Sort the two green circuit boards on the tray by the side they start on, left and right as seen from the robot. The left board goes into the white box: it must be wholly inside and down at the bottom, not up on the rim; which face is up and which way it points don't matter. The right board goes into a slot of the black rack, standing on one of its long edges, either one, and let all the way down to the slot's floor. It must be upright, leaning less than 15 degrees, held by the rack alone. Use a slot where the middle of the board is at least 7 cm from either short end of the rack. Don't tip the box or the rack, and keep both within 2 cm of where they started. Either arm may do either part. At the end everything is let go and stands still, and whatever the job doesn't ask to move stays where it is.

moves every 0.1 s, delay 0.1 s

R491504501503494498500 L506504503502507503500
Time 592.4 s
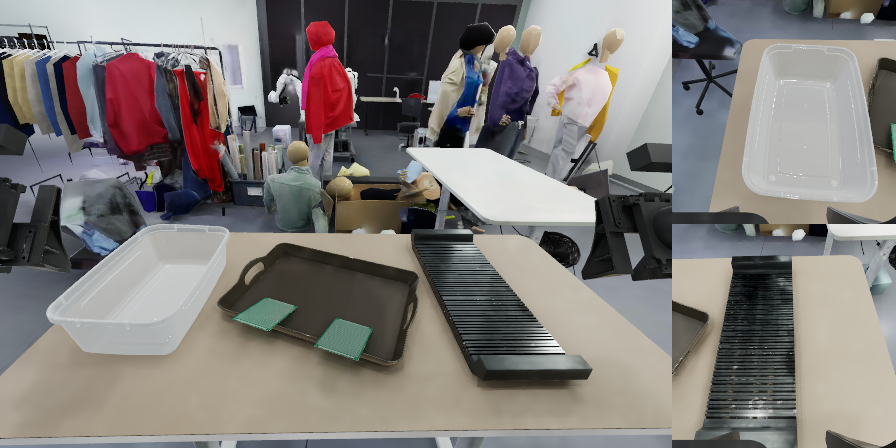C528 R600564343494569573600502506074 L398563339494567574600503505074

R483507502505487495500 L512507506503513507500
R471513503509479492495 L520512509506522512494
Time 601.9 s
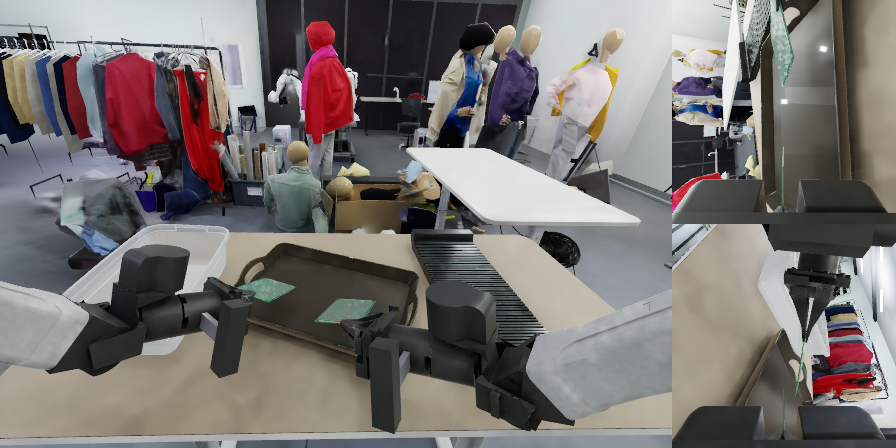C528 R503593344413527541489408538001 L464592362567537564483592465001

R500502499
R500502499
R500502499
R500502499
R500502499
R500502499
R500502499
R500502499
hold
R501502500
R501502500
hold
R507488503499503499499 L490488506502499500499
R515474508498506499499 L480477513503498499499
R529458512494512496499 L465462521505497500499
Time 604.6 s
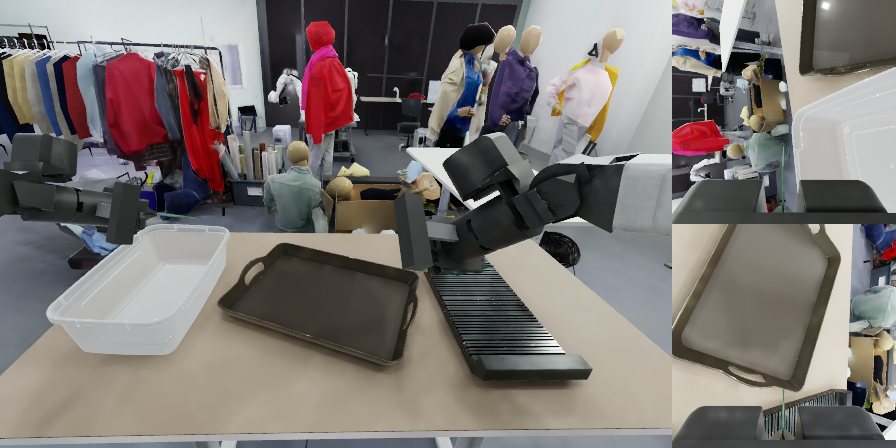C528 R544573358470578555492440580001 L408572393552546572488587453001

R558543489471517467499 L505567491488504498499
R555542488471515468499 L505550492494503498499
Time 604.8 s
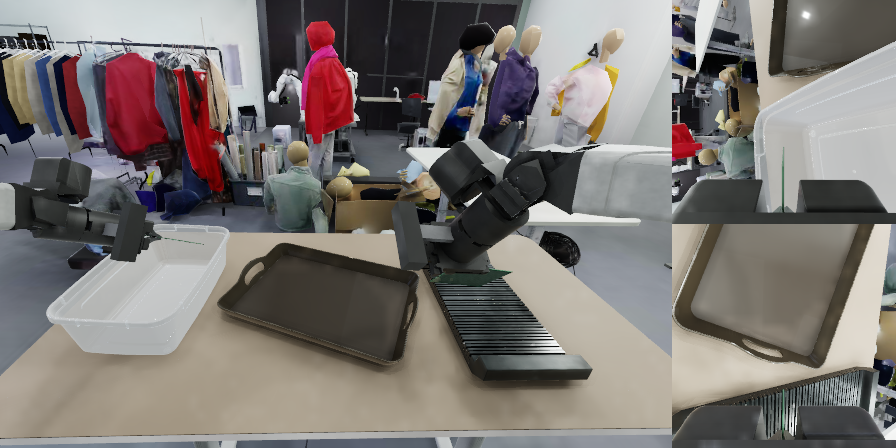C528 R552580359489589544492455589001 L409586391553554565488581443001

R552540489472514468499 L504538496498502499499
R549536487474512471499 L504529499
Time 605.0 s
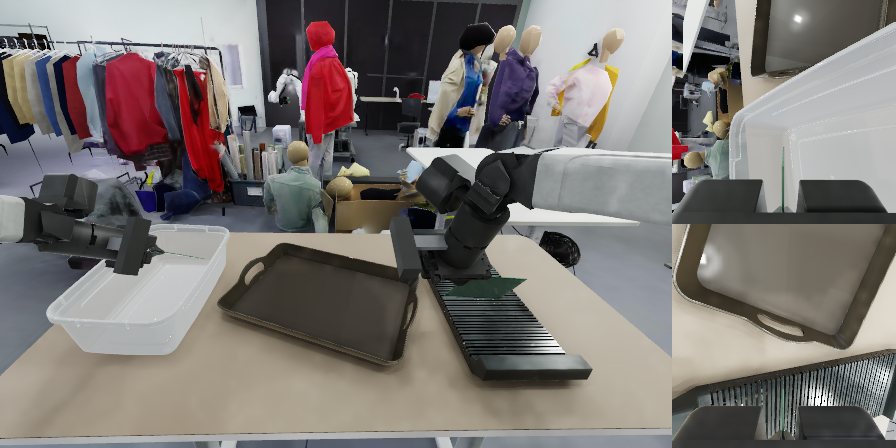C528 R557585359500594535492465593001 L409590390553555564488580441001

R544531487476510473499 L504525500
R533518487483507480499 L504520499
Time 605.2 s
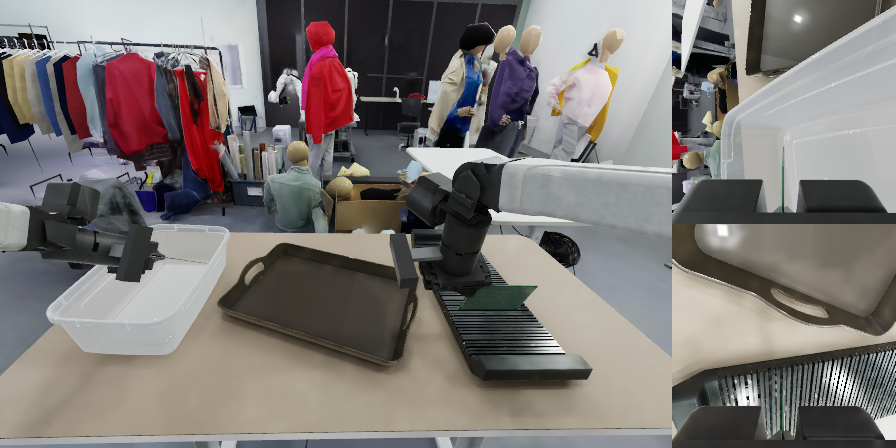C528 R562592359514596523494478597001 L409593390553555564488580442001

R522506489490504487499 L504517498
R514498491495502492499 L504516497498502499499
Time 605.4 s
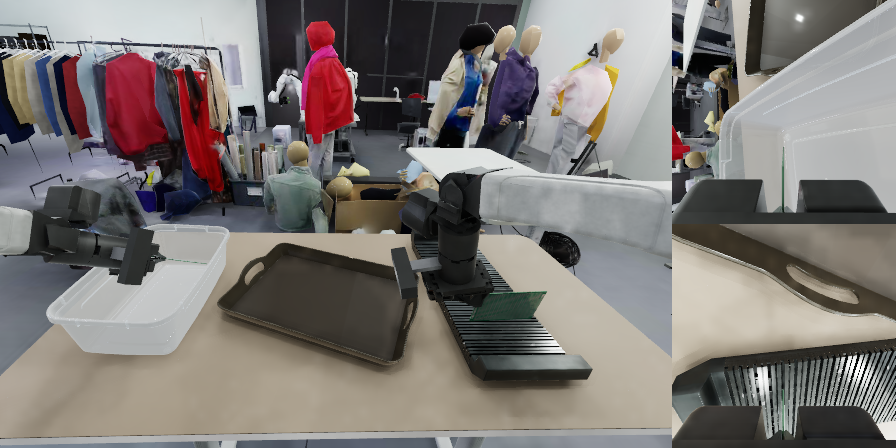C528 R567596357524596513496488599001 L409594391553554565488581443001

R509496496498501495499 L504516496497502499499
R507496498499501496499 L504516496497502499499
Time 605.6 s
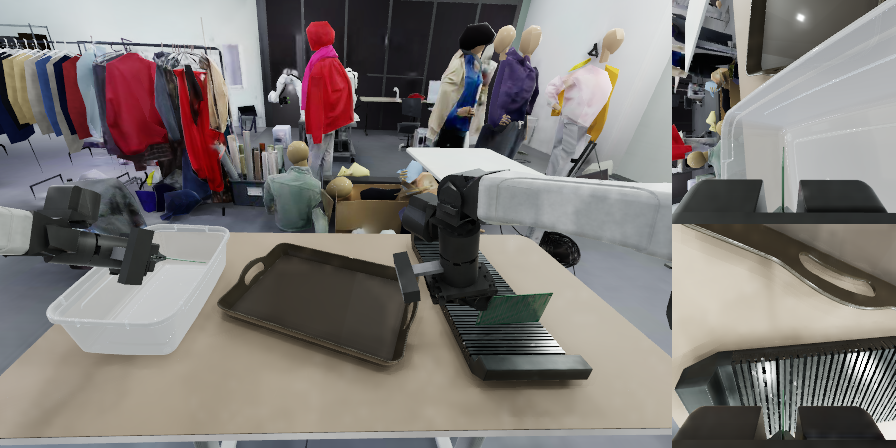C528 R568595356525596512496489599001 L409593391553554565488581443001

R506496500500501496499 L504516496497502499499
R505497500 L504515496497502499499
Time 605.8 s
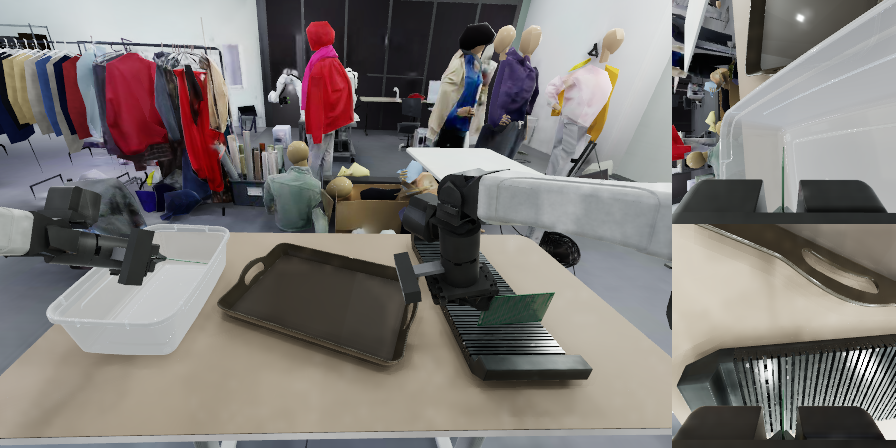C528 R568595356526596511496489599001 L409594391554554565488581443001

R504500500 L503511496
R502502500 L502505498
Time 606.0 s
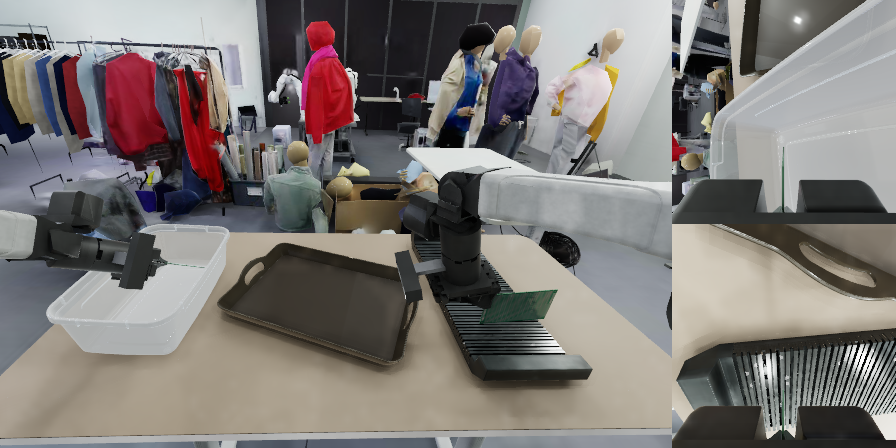C528 R569594356528595512496489599001 L409597390554555563488580441001

R501503500 L501500499
R500504500 L501498500
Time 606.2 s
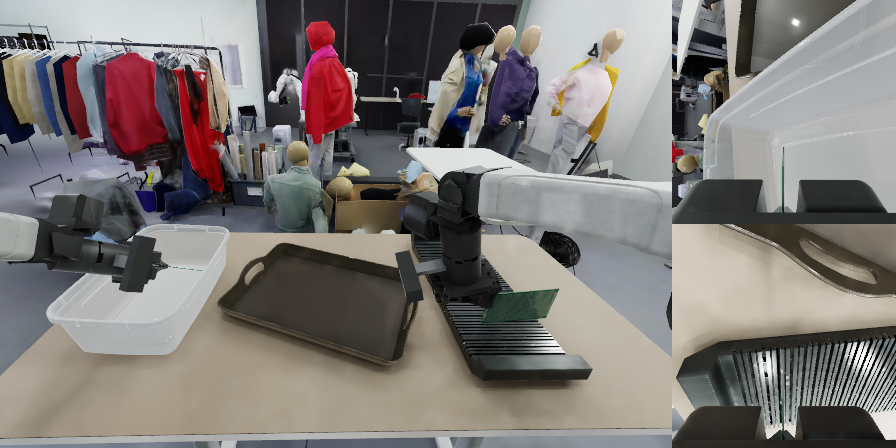C528 R569594356529595512496489599001 L410598390555555563488579441001

R500503501
R500502501
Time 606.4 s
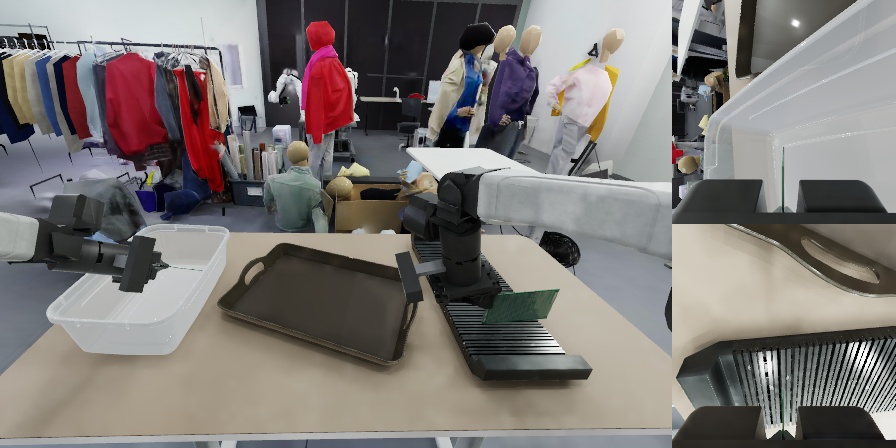C528 R569594356529595511496489599001 L410598390555555562487580441001

L500498500
hold
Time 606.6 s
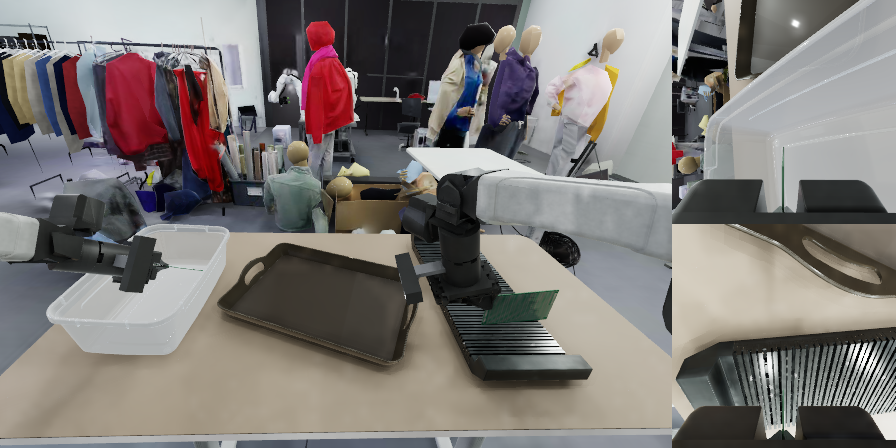C528 R569594356529595511496490599001 L410598390555555562487580441001

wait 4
L499498501
L499498501
L499498500
L499498500
hold
hold
R500505501499499501500 L500499500501500500540
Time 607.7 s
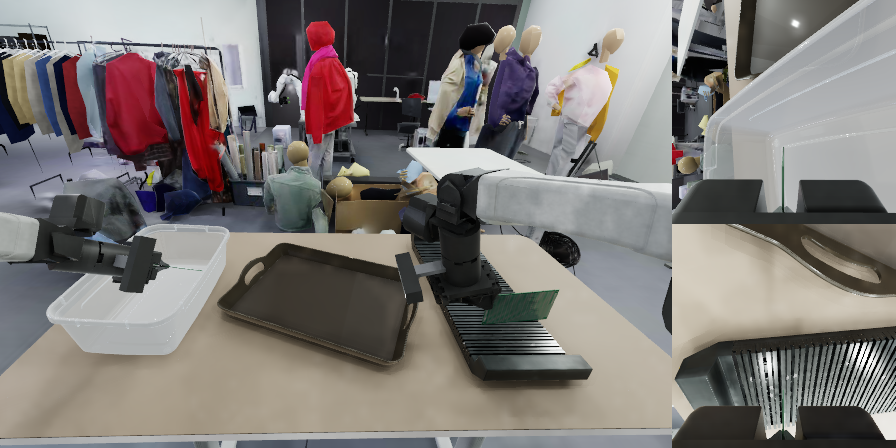C528 R569594356529595511497490599001 L410598389555555562487580441001

R501509502 L500499501501500500540
R501512502498499501500 L500500500500500500540
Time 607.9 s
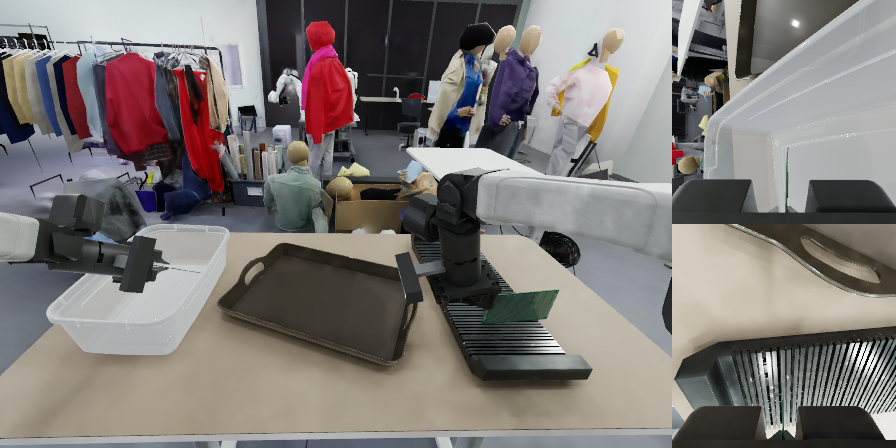C528 R570594356529595511497489599001 L410598390555555563487580441018

R502515501497499501499 L500501500500500500519
R502517499496498500499 L501502500
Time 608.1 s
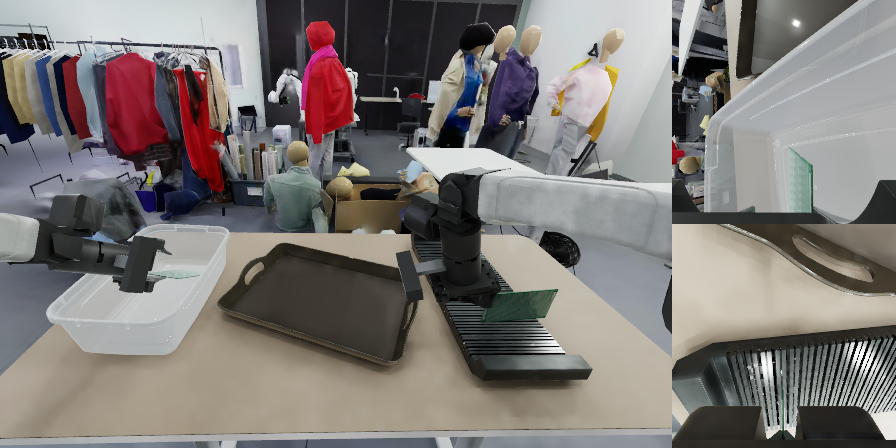C528 R570595357528595512497488599001 L410598390555555563487580441048

R502517498495498500499 L501503500
R501514497496498500499 L496496495
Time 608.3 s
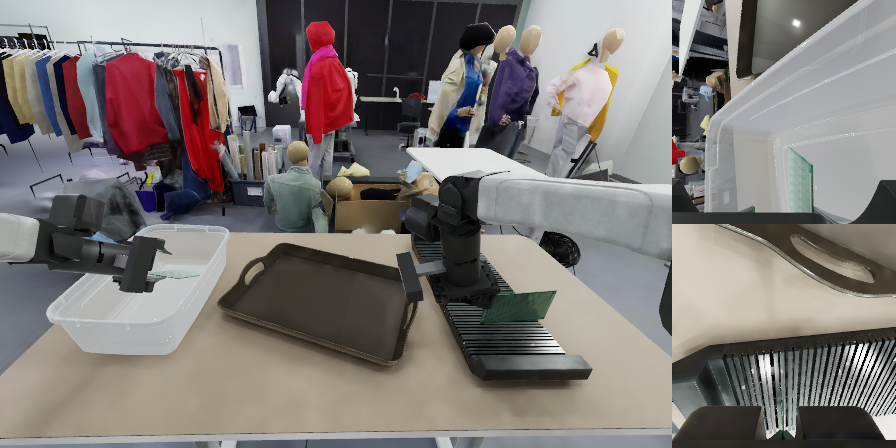C528 R570596358528595512497489599001 L410598390555555563487580441048

R500511497496498500499 L492488489
R500509496497498500500 L489473485
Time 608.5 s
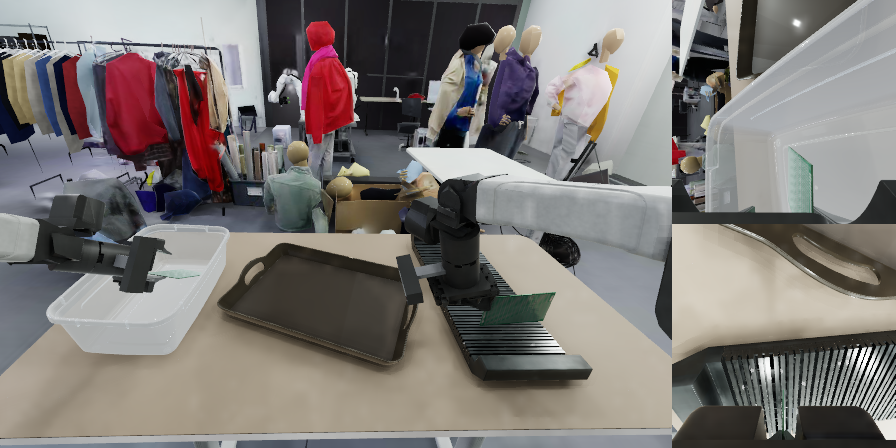C528 R570597358528595511497490599001 L410598390555555563487580442048

R500508496497499500499 L487458482
R500507496497499500499 L486444485
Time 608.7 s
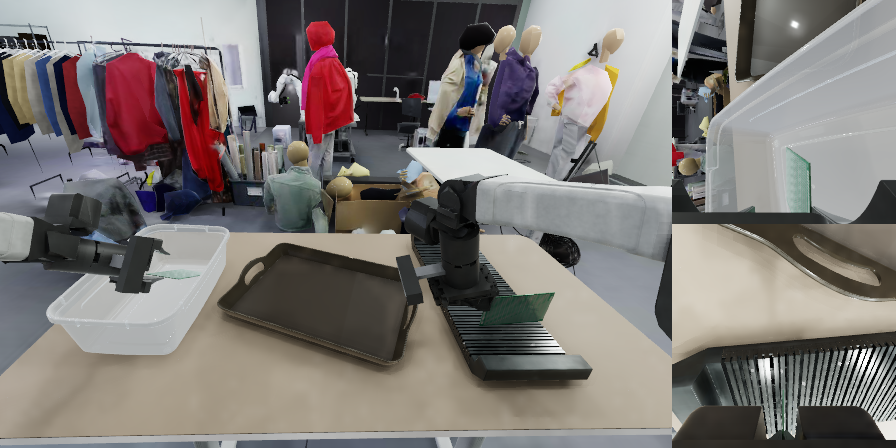C528 R570597358528595511496490599001 L409595387556555562487580441048

R500507495497499499499 L489437489
R501507495497499499499 L494453494
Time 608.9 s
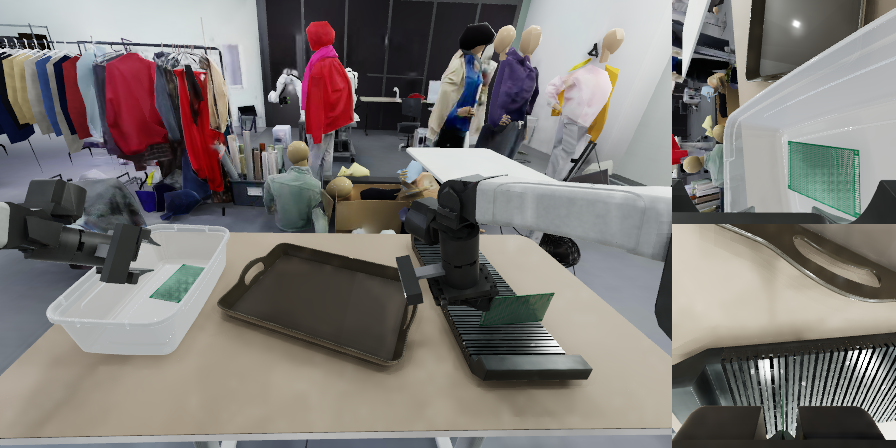C528 R570598358528596510496490599001 L407585386555554563487581442048

R501505496 L497474494
R500503498 L498495492496500499500
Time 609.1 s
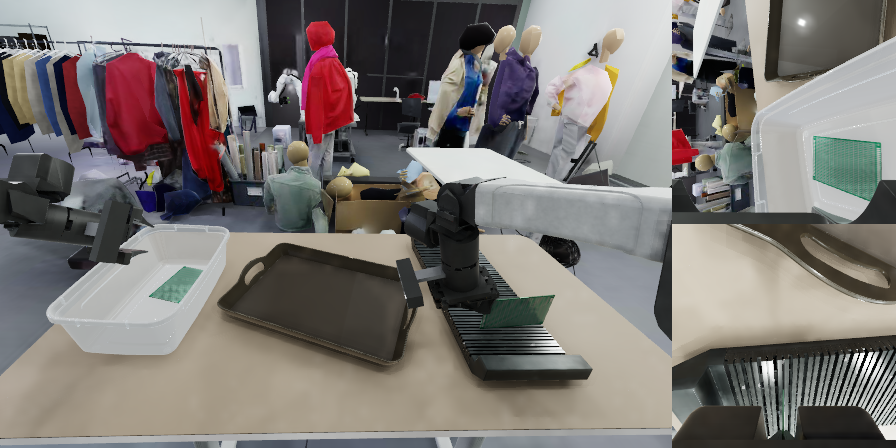C528 R571599357528595509496492600001 L407578387555552565486582445048

L498505492494499499500
L497503494496499499500
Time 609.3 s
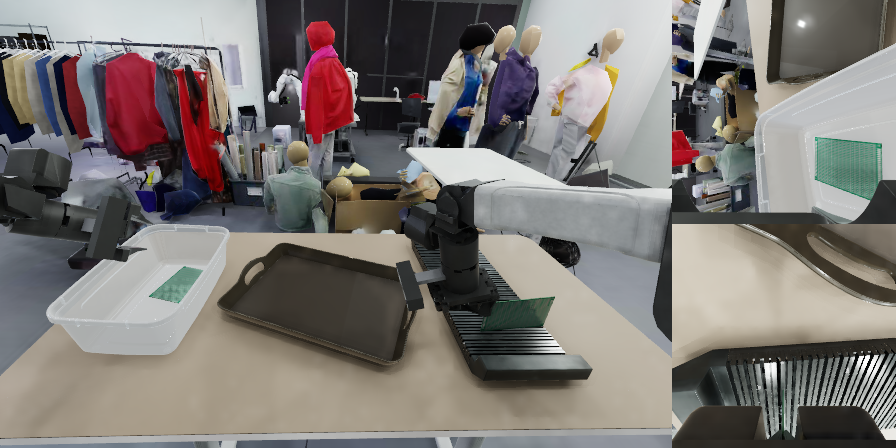C528 R571599357528595508496493600001 L407577386556553564486582444048

L497501496497499499500
L497499498
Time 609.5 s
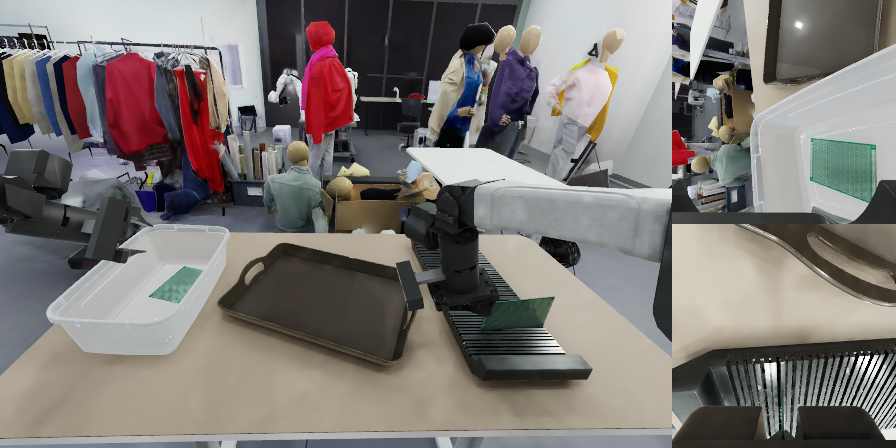C528 R571599357528595508495493600001 L407578385556554563486581442048

L497498499
L498496501
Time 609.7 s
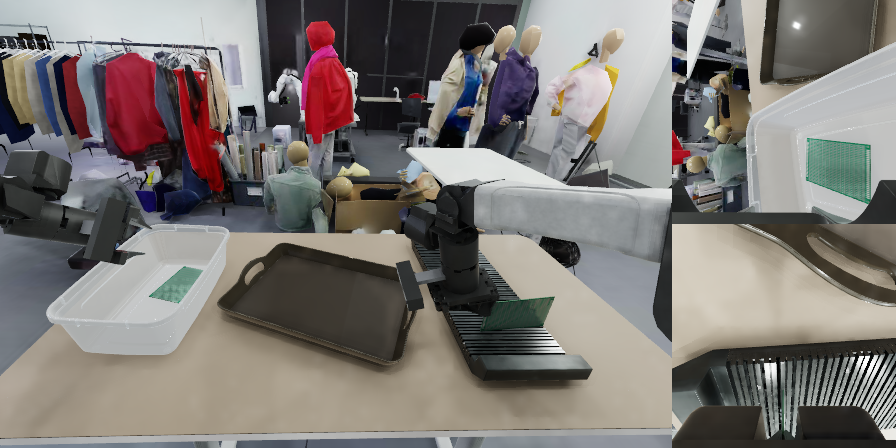C528 R571599357528596508495493600001 L406579384556555562487580441048

L499495502
L500495502
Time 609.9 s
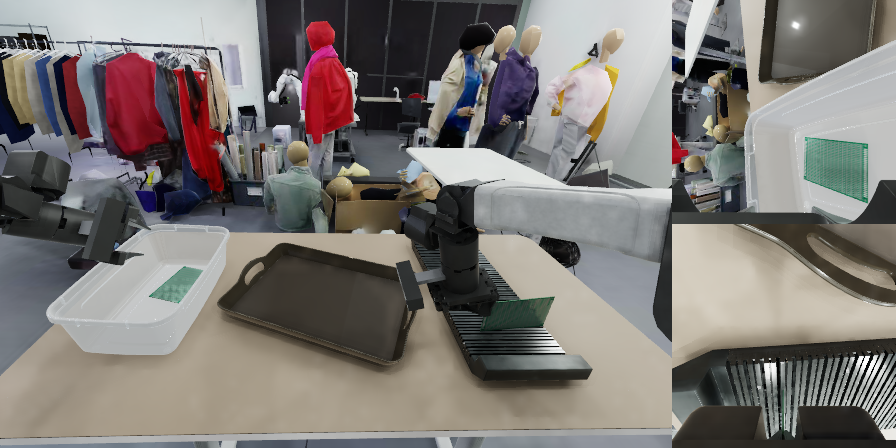C528 R571599357528596508495493600001 L406579384556556562487579440048

L500496502
L500498501
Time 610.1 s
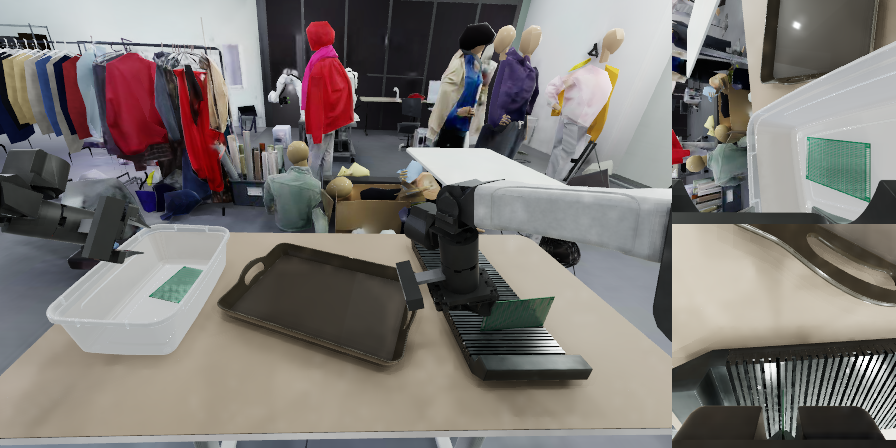C528 R571599357528596508495493600001 L406578384556555562487580441048

L500498501
hold
R500500500
R500503500
R500506500
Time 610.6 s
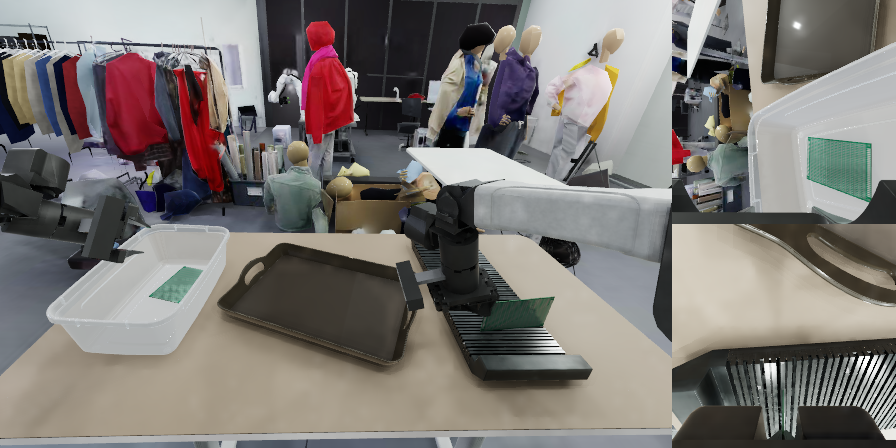C528 R571600357528596508495493600001 L406578384556555562487580441048

R500507500
R499507499
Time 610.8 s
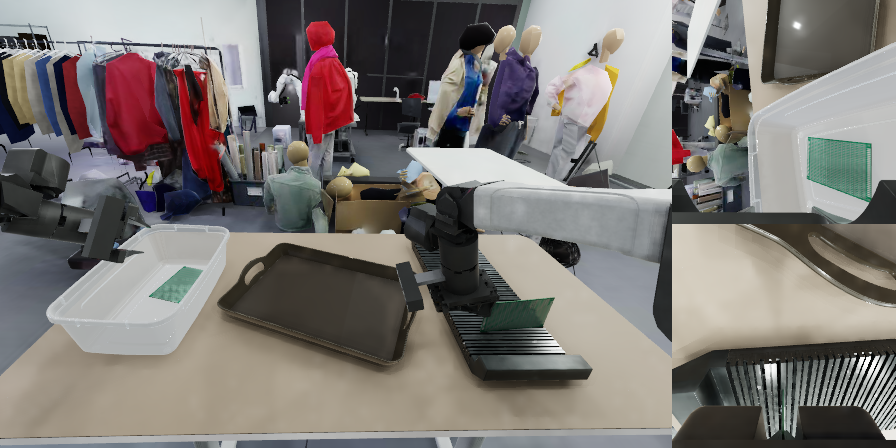C528 R571600357529595509495493600001 L406578384556555562487580441048

R499507498
R499507496
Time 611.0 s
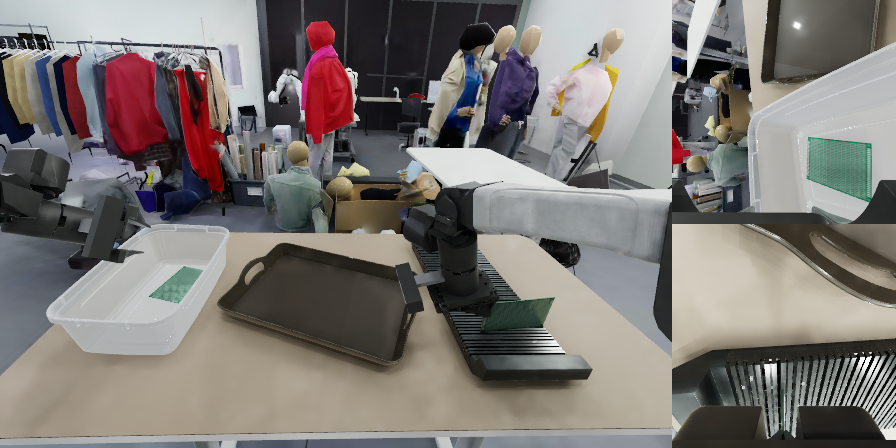C528 R571600357530595509495492600001 L406578384556555562487580441048

R499506495
R499505493
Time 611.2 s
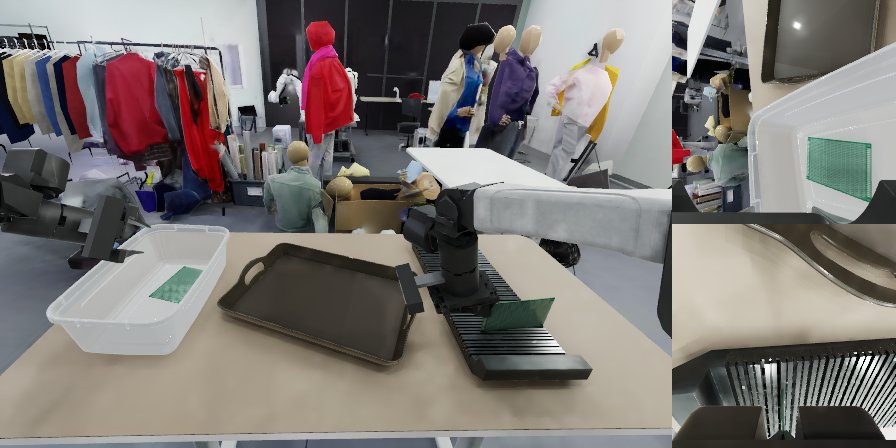C528 R571600357530595510494491599001 L406578384556555562487580441048

R499505492
R499505491
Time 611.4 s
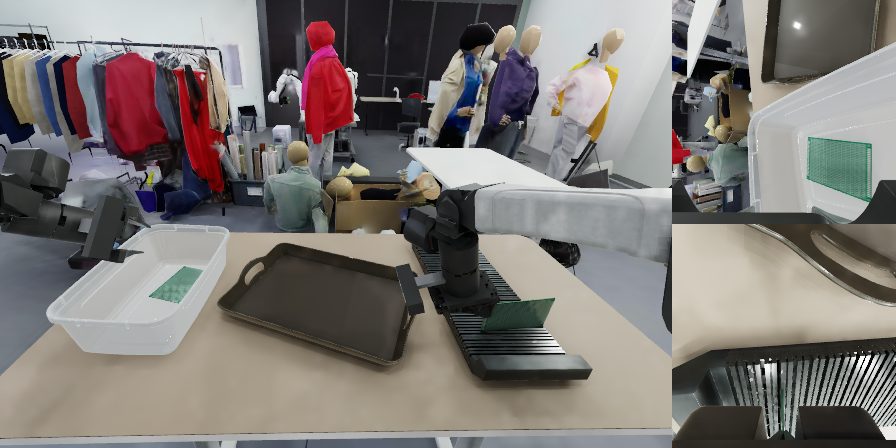C528 R571600357530595511494490599001 L406578384556555562487580441048

R499504490498501502500
R499504489497501502500
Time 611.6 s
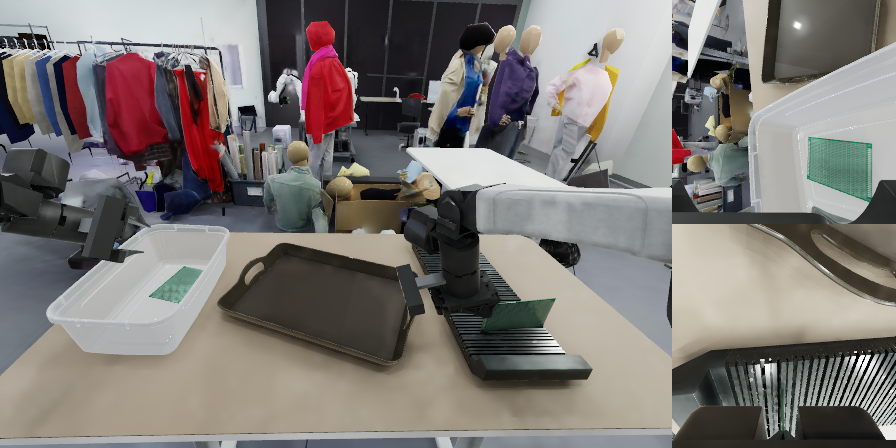C528 R571600357530595512494489599001 L406578384556555562487580441048

R500504488497501501500
R500504488496501501500
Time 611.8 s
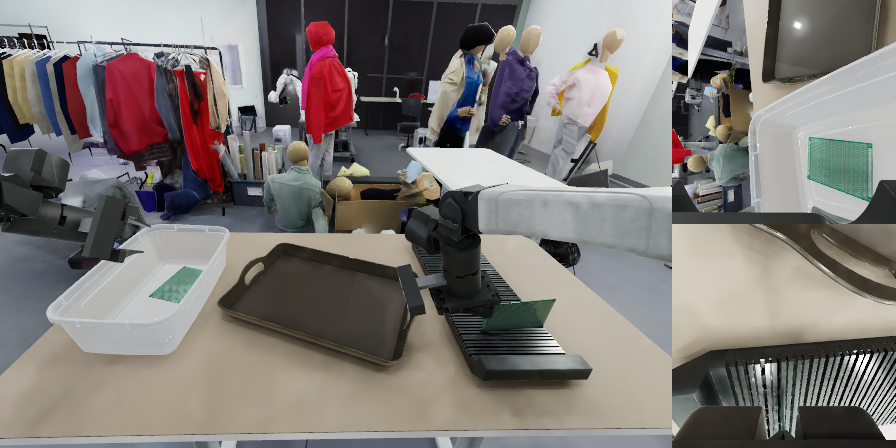C528 R571600357529595513494489599001 L406578384556555562487580441048

R501504488496501502500
R501505489495501504500
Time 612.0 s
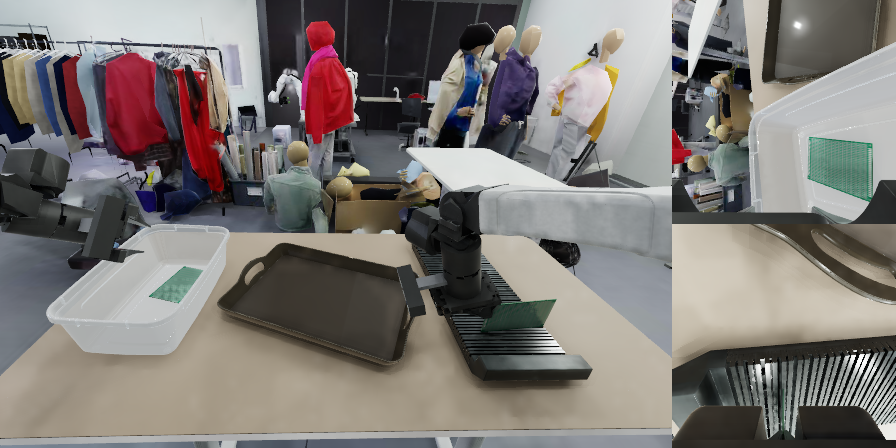C528 R571600356529595513494488599001 L406578384556555563487580441048

R502505491494501506500
R502505493493500508500
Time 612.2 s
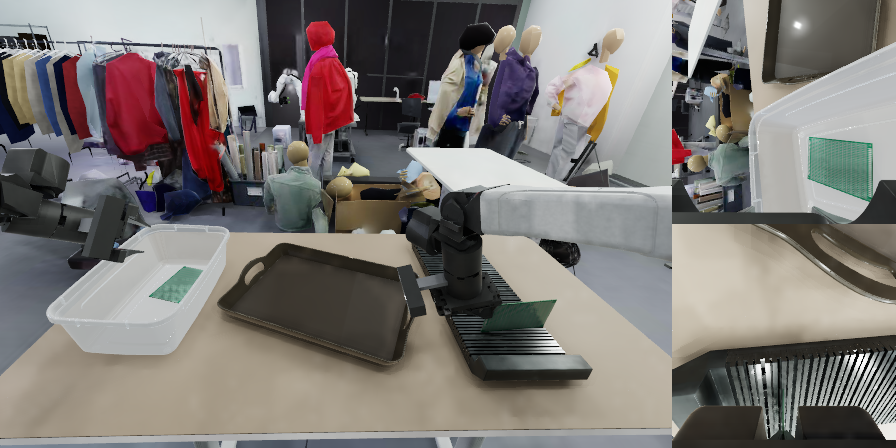C528 R571600356529595514494488599001 L406578384556555563487580441048

R502506496492500511500
R502506497491500514500
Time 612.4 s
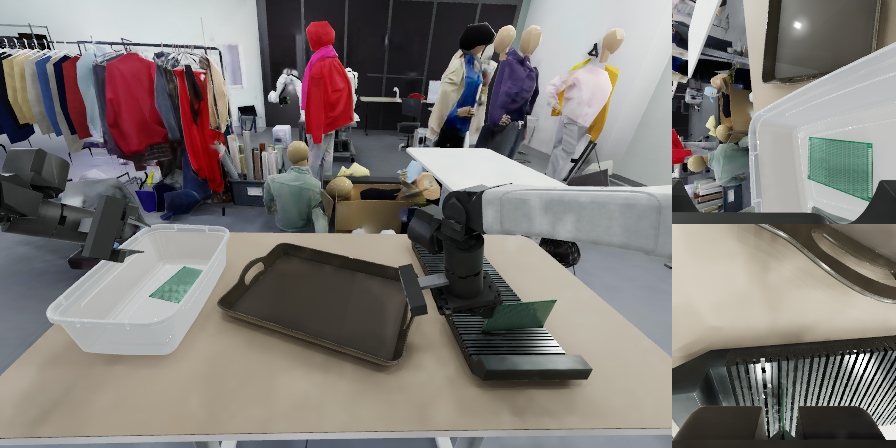C528 R571600356527595513494489599001 L406578384556555563487580441048

R503506499491500515500
R501506499492499513500
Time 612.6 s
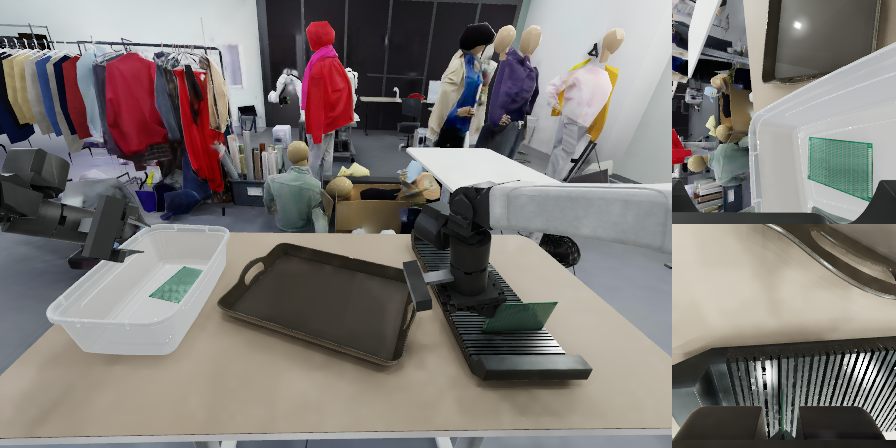C528 R573600357521597509495491599001 L406578384556555563487580441048

R499507499493499512500
R497506497494499509500
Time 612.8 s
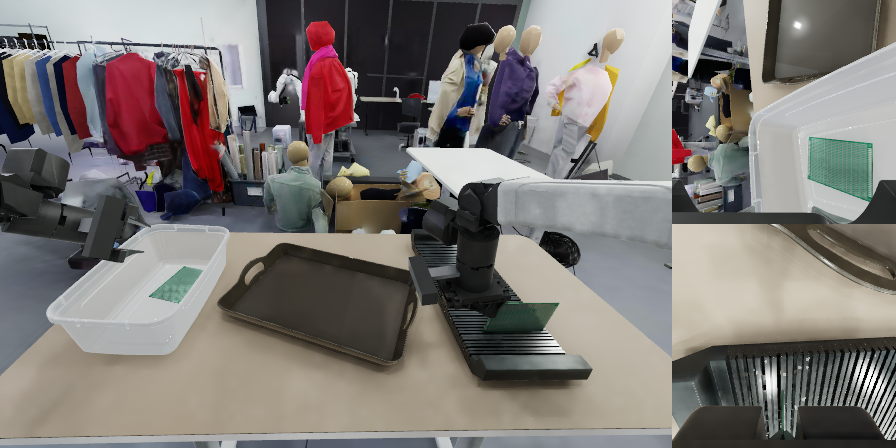C528 R573600357518598508495493600001 L406578384556555563487580441048

R497505497495500507500
R497504497496500505500
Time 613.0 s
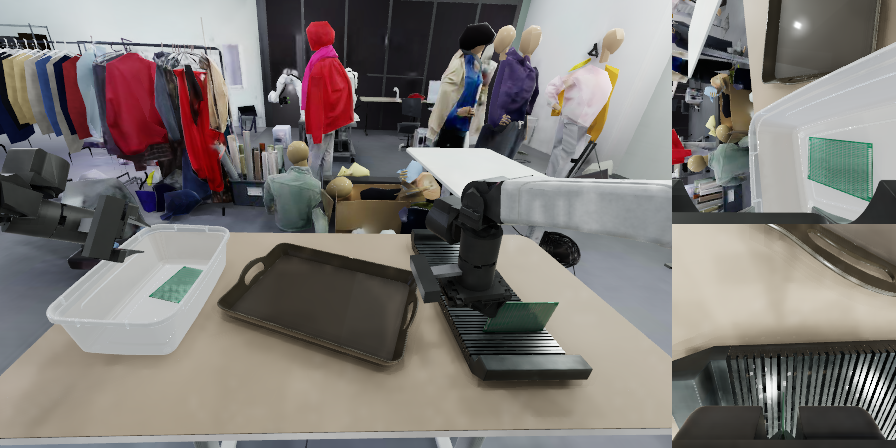C528 R573601357515599507494494600001 L406578384556555563487580441048

R497503497497501505500
R500500500500500500500
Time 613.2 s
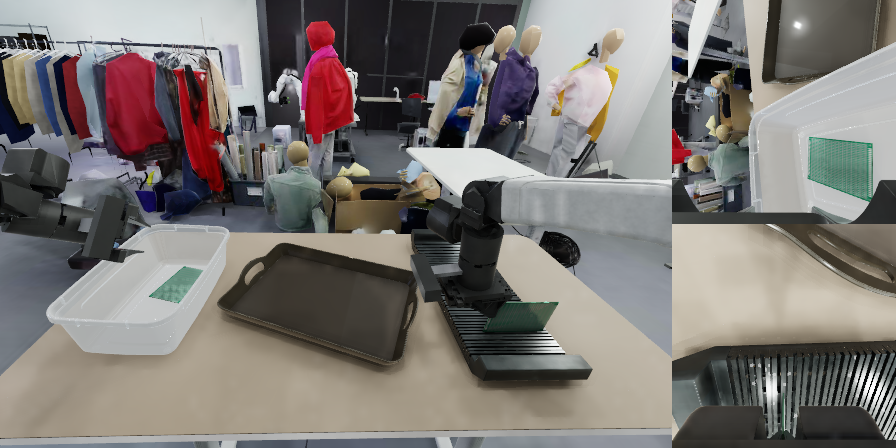C528 R573601357514599507494494600001 L406578384556555563487580441048

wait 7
R499501499500500499500
R498503498500501498500
R498505497500501496500
R499507497500501495500
R499509496501502493500
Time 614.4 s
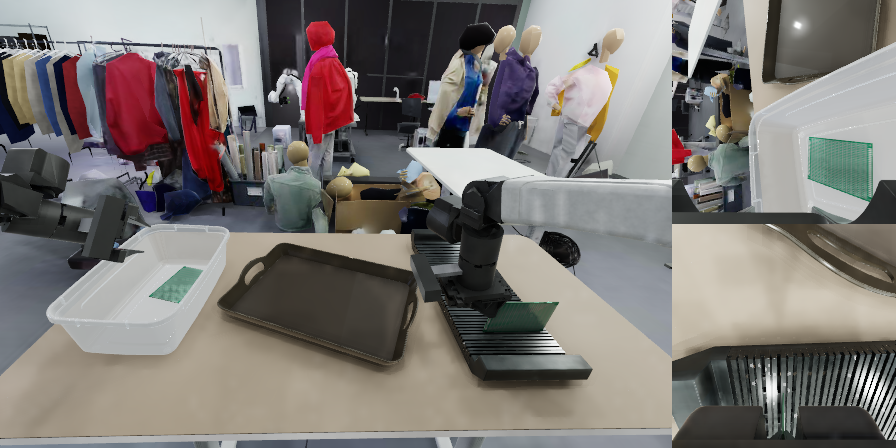C528 R573601357515599507494494600001 L406578384556555563487580441048

R498510496501502493500
R499510495500502494500
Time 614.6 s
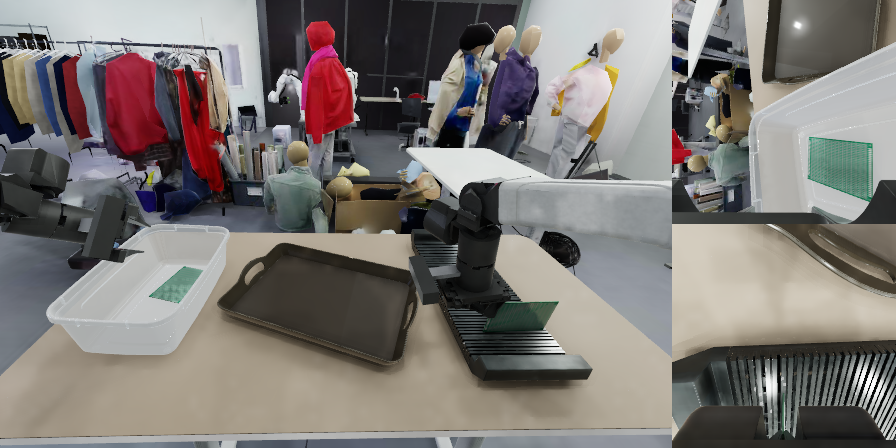C528 R573601357517598508494493600001 L406578384556555563487580441048

R499512495499502495500
R500512494498501496500
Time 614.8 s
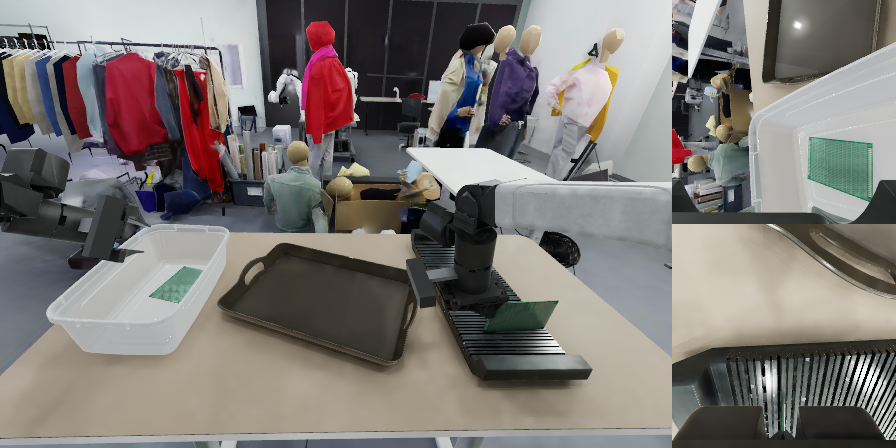C528 R573601357520598509494492599001 L406578384556555563487580441048

R500512493498501497500
R500512491497501498500
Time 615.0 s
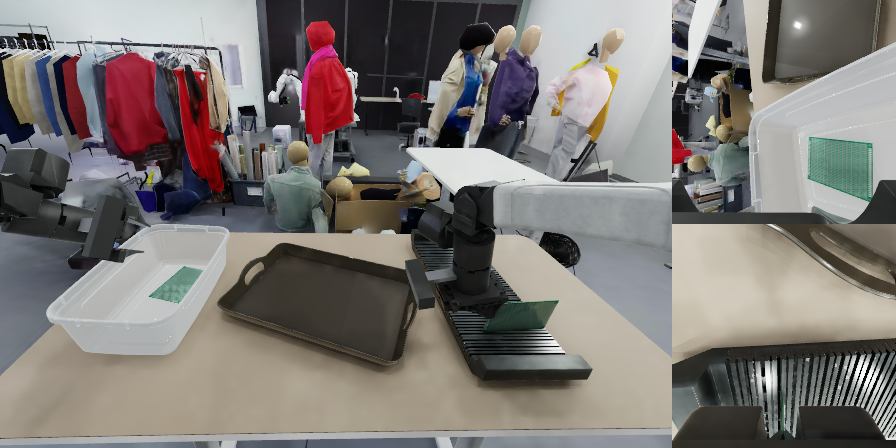C528 R572601357522597510494491599001 L406578384556555563487580441048

R501511491497502499500
R501510490497502500500
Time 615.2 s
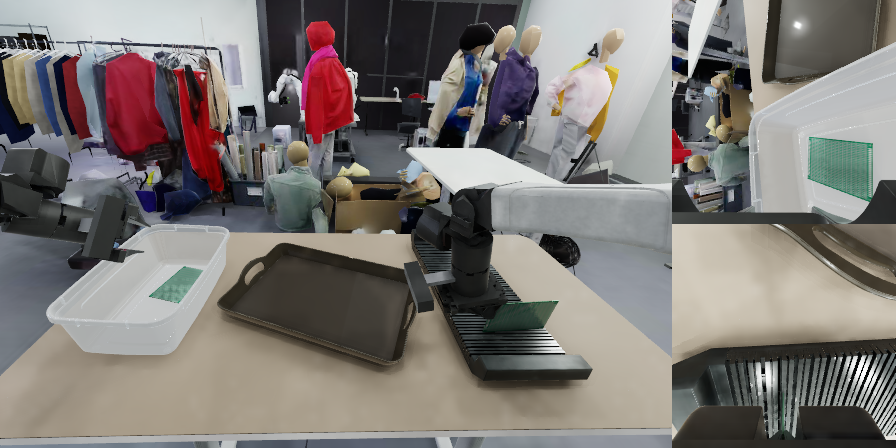C528 R573601357523597511493490599001 L406578384556555563487580441048

R501509489496502500500
R500508488496502500500
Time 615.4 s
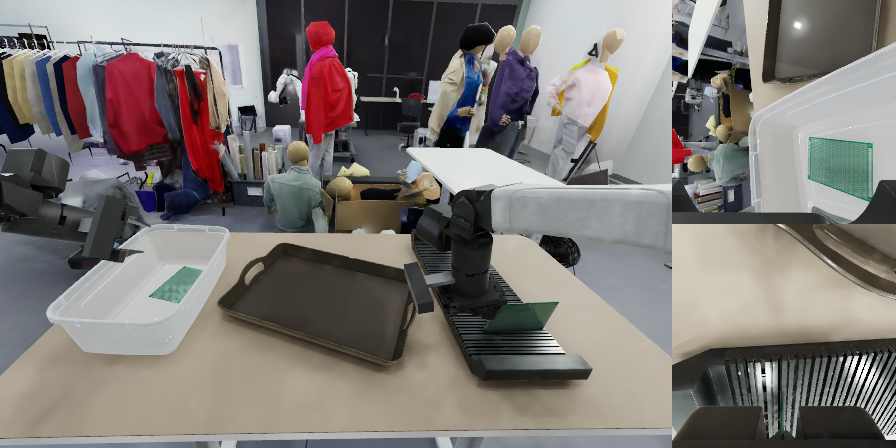C528 R573601357523597511493490599001 L406578384556555563487580441048

R500507487496502500500
R500507487496502500500
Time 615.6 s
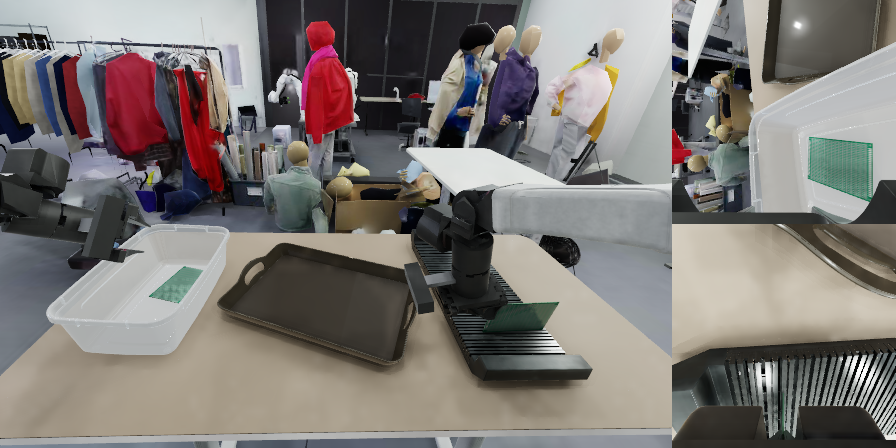C528 R573601357523597512493489599001 L406578384556555563487580441048

R501507487495502500500
R501507488495502500500
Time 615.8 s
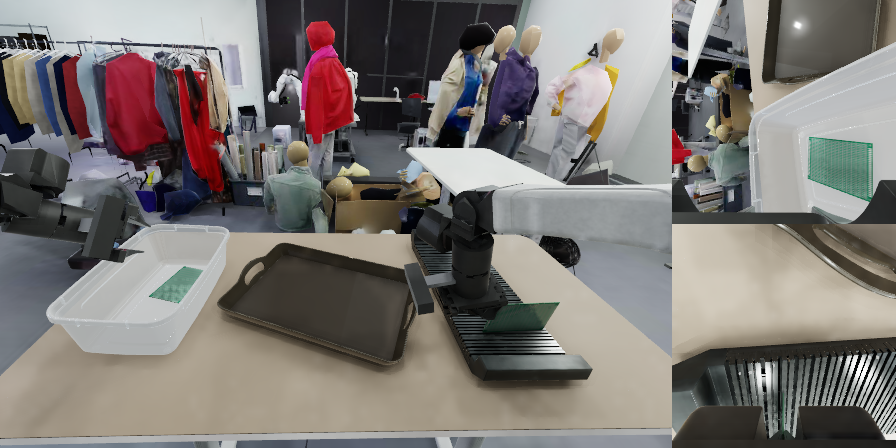C528 R573601357523597512494489599001 L406578384556555563487580441048

R501506488495502500500
R501506488495502500500
R500506487495502500500
R500500500500500500500
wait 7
R500499500
R500498500499500500500
R500496500498500500500
R499494499497500499500
R499493499496500499500
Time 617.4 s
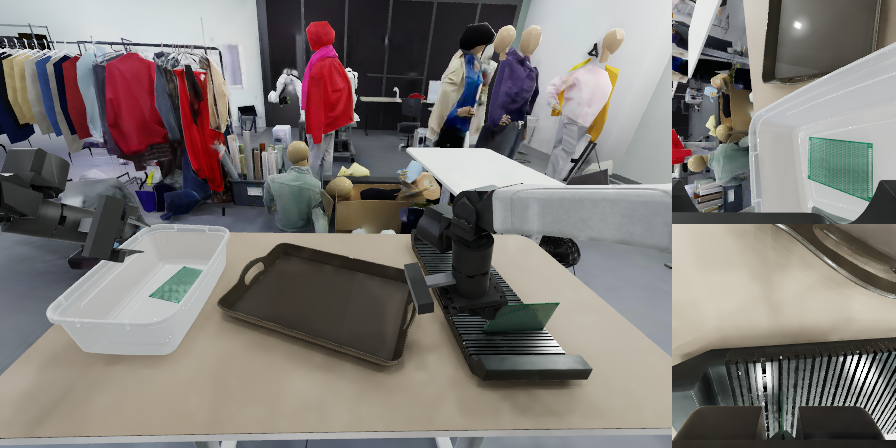C528 R572601356523597511494490599001 L406578384556555563487580441048

R500492499496501498500
R501492499498501498500
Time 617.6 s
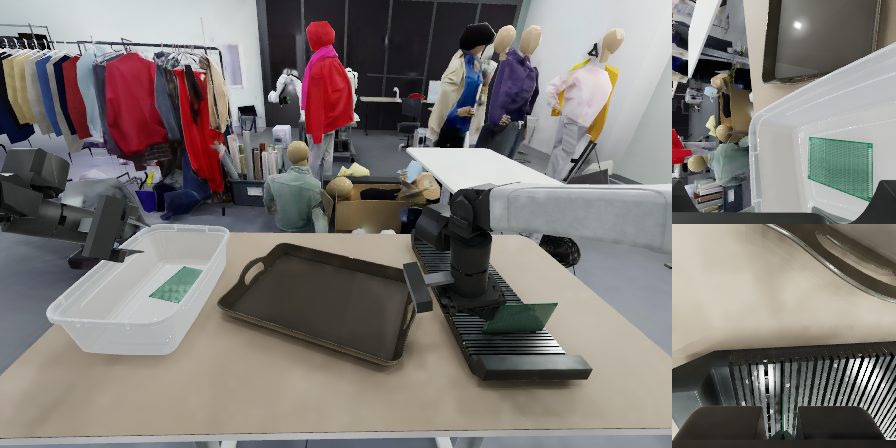C528 R572601356522597509494492599001 L406578384556555563487580441048

R502493499
R502494499
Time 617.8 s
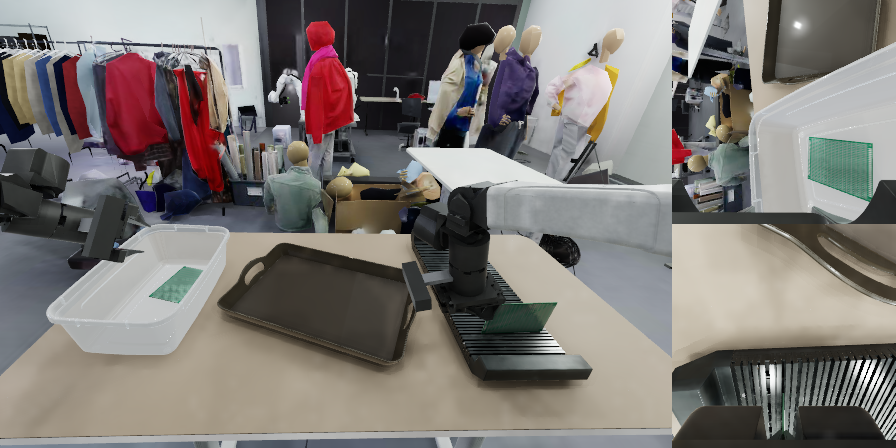C528 R572601356522597507494494600001 L406578384556555563487580441048

R502494501
R502495501
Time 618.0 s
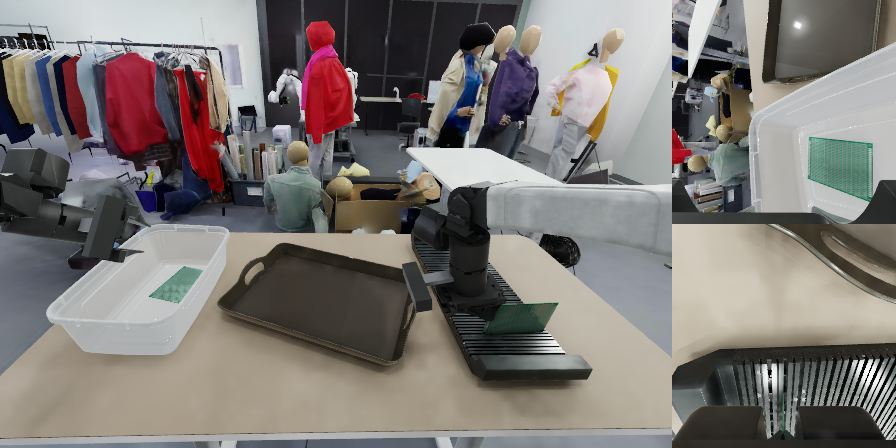C528 R572601356523597507494495600001 L406578384556555563487580441048

R502495502
R501496503
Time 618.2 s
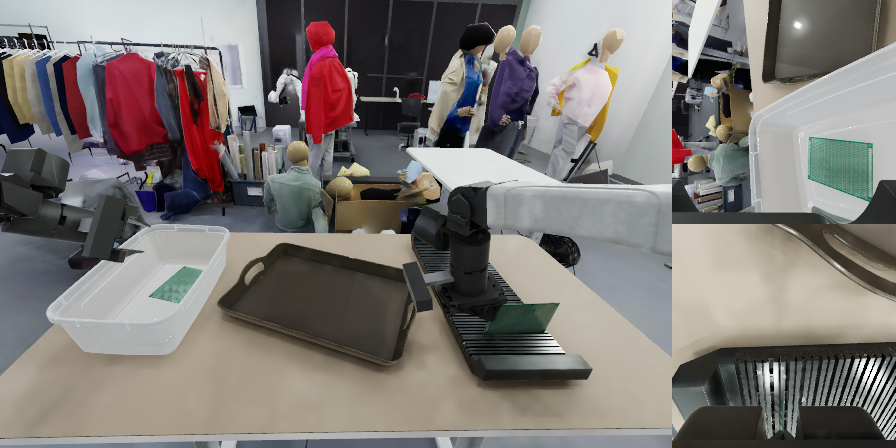C528 R572601355523597506494495600001 L406578384556555563487580441048

R501497503
R501498502
